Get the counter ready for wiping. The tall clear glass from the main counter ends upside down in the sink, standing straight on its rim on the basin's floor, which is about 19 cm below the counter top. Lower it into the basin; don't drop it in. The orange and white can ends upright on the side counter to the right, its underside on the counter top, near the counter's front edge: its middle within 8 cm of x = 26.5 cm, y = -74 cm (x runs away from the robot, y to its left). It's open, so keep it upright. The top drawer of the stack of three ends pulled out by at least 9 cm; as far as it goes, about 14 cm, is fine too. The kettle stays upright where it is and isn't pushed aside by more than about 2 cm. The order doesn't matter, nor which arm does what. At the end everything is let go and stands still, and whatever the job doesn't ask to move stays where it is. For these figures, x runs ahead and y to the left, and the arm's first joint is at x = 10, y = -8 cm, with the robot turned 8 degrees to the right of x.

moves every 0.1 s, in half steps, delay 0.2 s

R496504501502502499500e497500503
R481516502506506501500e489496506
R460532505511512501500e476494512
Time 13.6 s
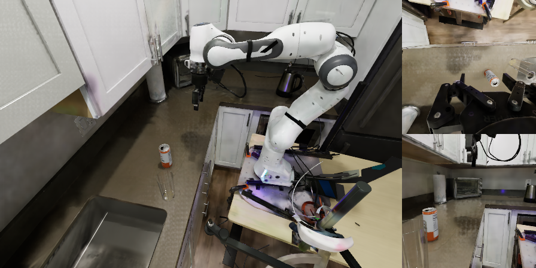C542 R495637445496600491477490403087e614571419

R434552505519520505500e460490517
R413572499524524507500e445488522
R398588486526526510500e432486525
R387596474527526514500e423488522
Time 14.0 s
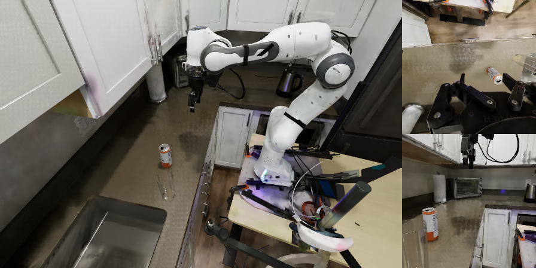C542 R490641445495600496472495404087e610571420

R383602456525524518500e416490520
R385602439522522523500e413492514
R394600422516518526500e414496509
R407594409510514528500e420500504
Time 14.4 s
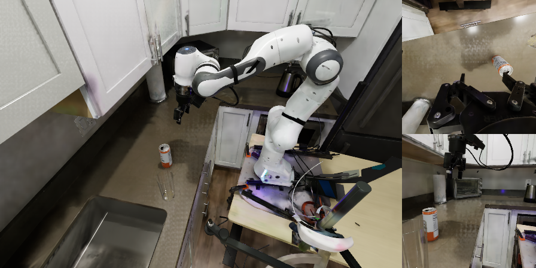C542 R473655441488599510461505408087e600569423

R421586404505510525500e426502499
R439574407501506523500e438504497
R455560423500504518500e449504495
R471540446499504514500e466504497
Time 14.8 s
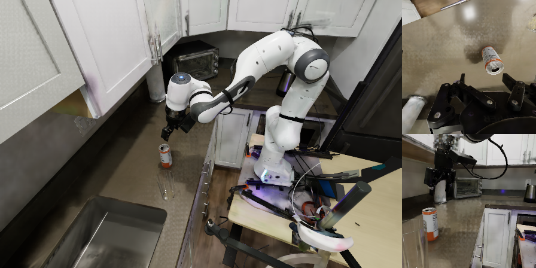C542 R460670427477596516455504411087e588569424

R484520471499504508500e483502498
R493506488499502506500
R496498498
R497496500
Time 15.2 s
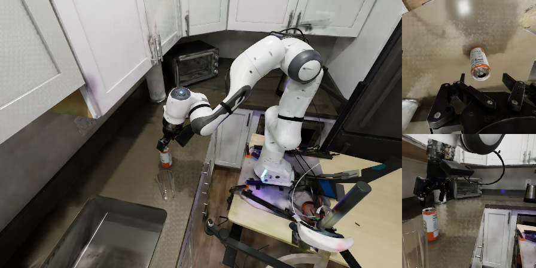C542 R455677418472595516454501411087e582569424

R497496500
R498496501
hold
hold
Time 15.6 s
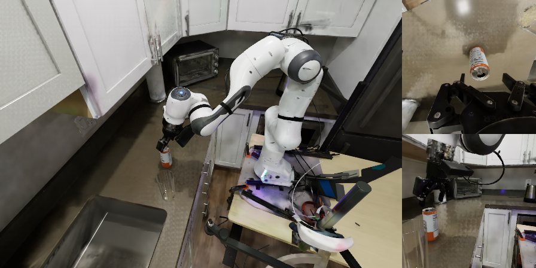C542 R455677418471594516454501411087e581569424

hold
hold
hold
hold
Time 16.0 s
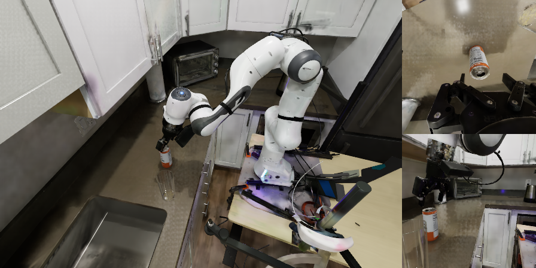C542 R454677418470594516453500412087e581569424

hold
hold
hold
hold
hold
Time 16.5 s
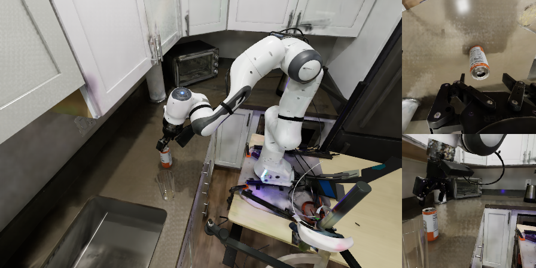C542 R455677418470594516453500412087e582569424

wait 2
R491524505
R485550510
R477576513
R470594517
R469584515
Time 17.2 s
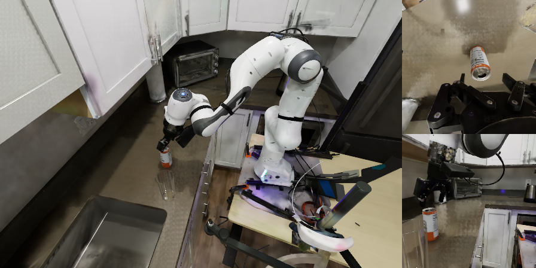C542 R455679419469594516454500411087e581569424

R470568514
R475544510
R475526508
R478512505
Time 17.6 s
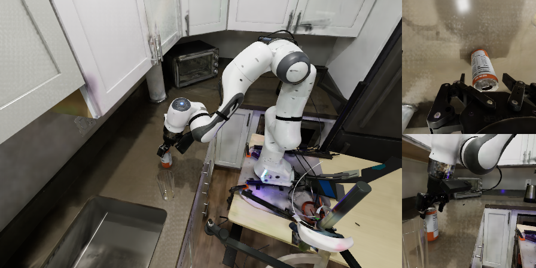C542 R453690421470594516454500411087e573571424

R479506507
R481506505
R481506505
R482506507500502500460
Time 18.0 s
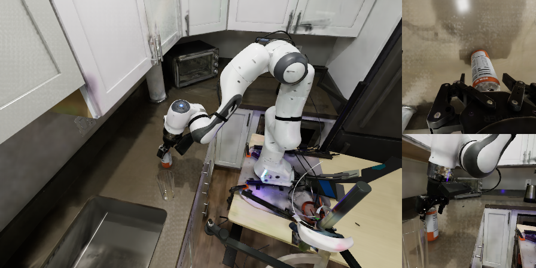C542 R453692421470594516454500411087e571571424

R484506506500502500460
R488506502500502500460
R493504498500500500460
R497502497500500500460
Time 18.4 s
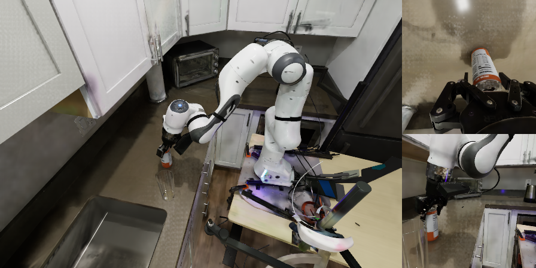C542 R451692422470594516453500412068e570572424

R500500497500500500460
R503500497500500500460
R503500497500500500460
hold
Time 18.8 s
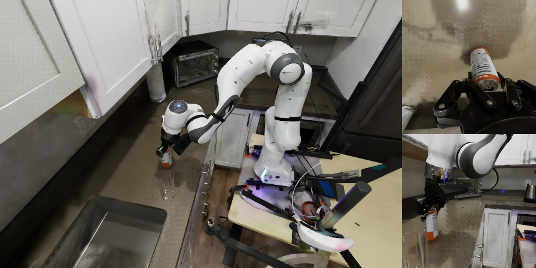C542 R450692422470594516453500412058e569572424

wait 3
R503474500
R503448500
R503406500
R504364502
R508378504
R511410501
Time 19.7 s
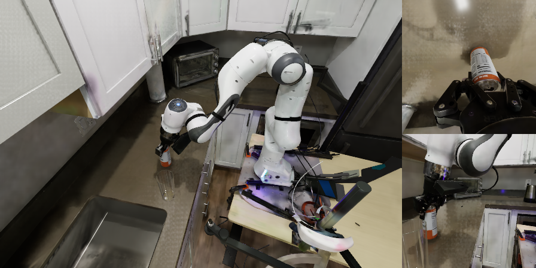C542 R449688421469594517452500412058e570572424

R517450499
R516476497498496494490
R513484497498496494490
R513484497498494494490
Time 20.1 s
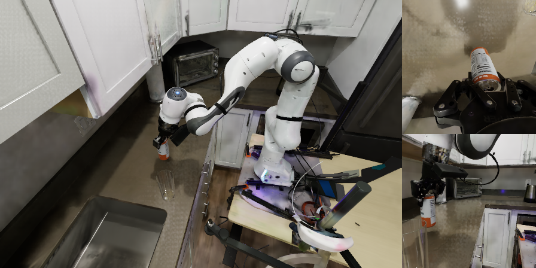C542 R449677422468593518451500413058e577570424

R509482498
R506482498
R503486500
R501494502
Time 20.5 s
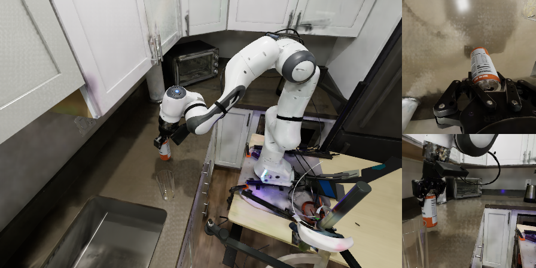C542 R450676421470594516453500412058e578570424

hold
R498504504
R498504501
R497504500
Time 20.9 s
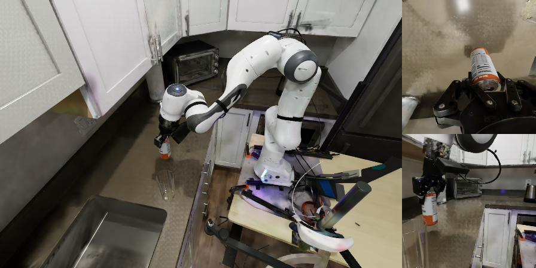C542 R450674421470594516453500412058e579570424

R499504498
R499504498
R497504500
R497504500
R497504500
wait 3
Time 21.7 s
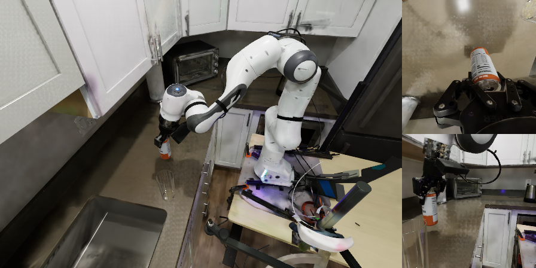C542 R451675421471594516453500412058e579570424

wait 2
R501498530500504503490
R504498559500508503490
R506498557500508503490
R509498570501508502490
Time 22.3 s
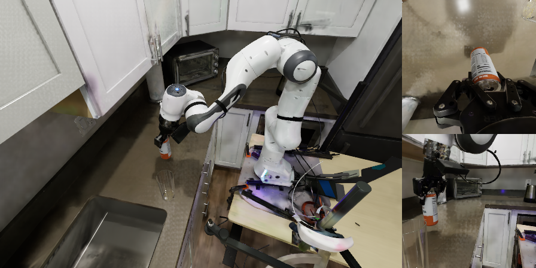C542 R451675423471594516452500412058e579570424

R512498578501508502490
R516498588501508502490
R517498577500506503490
R518498578500506503490
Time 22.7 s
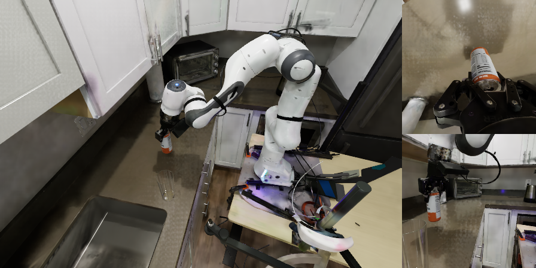C542 R451675434472594518447501415058e579570426

R518498578500506503490
R520498584500508503490
R519498570498506504490
R519498573499506506490
